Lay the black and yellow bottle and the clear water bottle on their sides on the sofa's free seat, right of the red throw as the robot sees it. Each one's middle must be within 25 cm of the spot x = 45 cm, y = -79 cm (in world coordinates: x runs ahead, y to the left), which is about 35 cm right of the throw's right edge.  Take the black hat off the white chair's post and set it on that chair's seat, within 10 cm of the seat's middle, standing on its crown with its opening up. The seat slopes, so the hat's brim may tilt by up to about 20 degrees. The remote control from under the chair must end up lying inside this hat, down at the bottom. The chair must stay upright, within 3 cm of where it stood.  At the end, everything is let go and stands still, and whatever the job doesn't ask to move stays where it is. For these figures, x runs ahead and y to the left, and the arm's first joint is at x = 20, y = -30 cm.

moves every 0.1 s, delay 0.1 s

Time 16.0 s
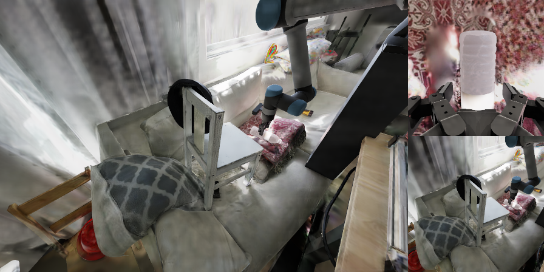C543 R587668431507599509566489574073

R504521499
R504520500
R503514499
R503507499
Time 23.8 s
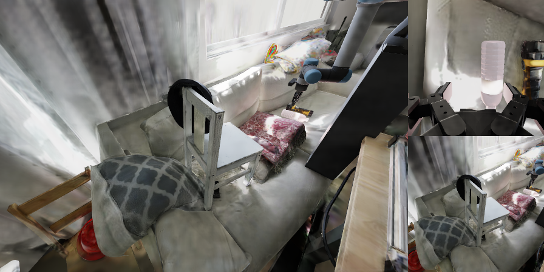C543 R657656496500600500567500574076

R440444463501500501500
R438449460502500502500
R436452457503500504500
R435458454504499505495
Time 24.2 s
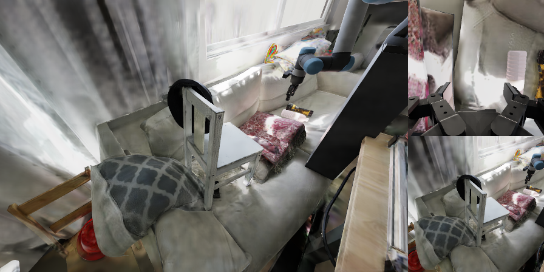C543 R635636482498600502567500574076

R434460453505499505495
R433464450506500506491
R432466450506500507495
R432469448506500508492
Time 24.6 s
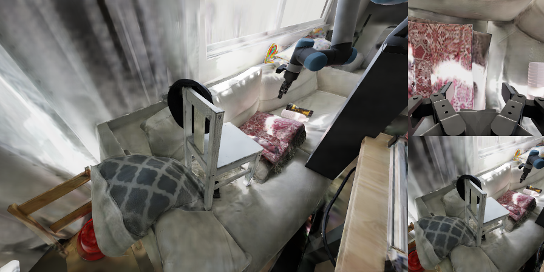C543 R612623465490599509567500574067

R432470448506500507495
R433471447507500508492
R433471446508500508495
R435471445509500510492
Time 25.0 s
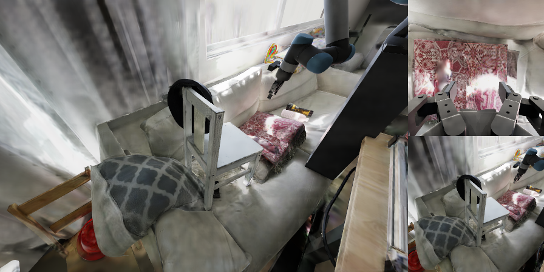C543 R587612447480596518567500574059

R435473443509500510500
R437474441510500512492
R438475439511499513500
R441476439513499515493
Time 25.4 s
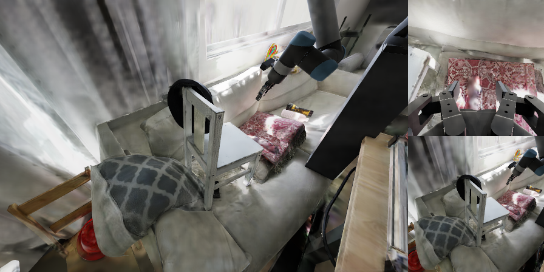C543 R564602426467589530567500574050

R442478440513499516500
R445481439514500517493
R446481438514500517500
R449483436516500518493
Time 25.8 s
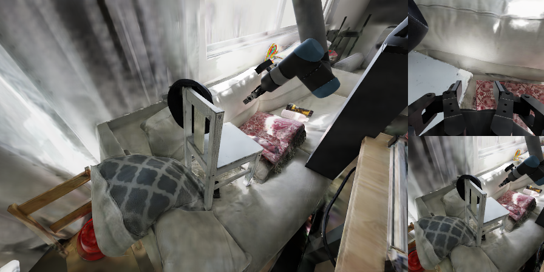C543 R540593402447571546566501575043

R449483436517499519500
R452485437517499520494
R454485437517499520500
R464489447514499516495
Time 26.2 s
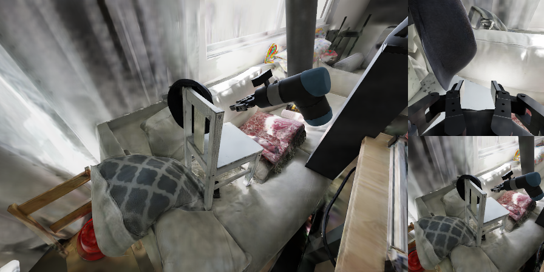C543 R522586380432545558565501576037

R472492458512499513500
R488497478506500506500
R497501490503500503500
R504503499
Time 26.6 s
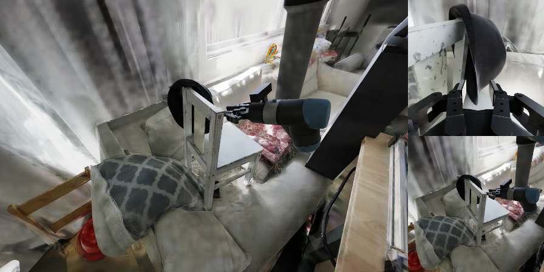C543 R516584372428534561565501576035

R502502499
R502502499
R502502499
R501502499
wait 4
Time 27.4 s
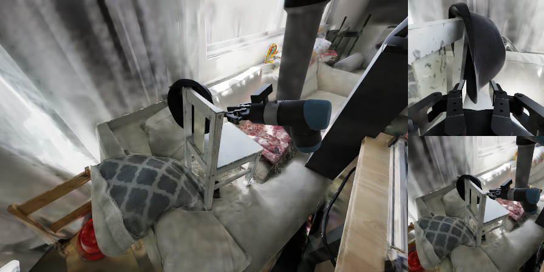C543 R517585372428534561565501576035

R489505508499507500500
R478509515499513501500
R473511520499514501500
R477510519500510501500
R482509519500506501500
